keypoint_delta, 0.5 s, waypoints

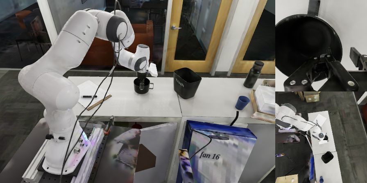R 26 838 1038, -2 100 3, 3 3 -100, 40. Camera 912, 0 64 77, 100 0 0

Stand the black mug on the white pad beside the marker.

R502504503506499507504501499
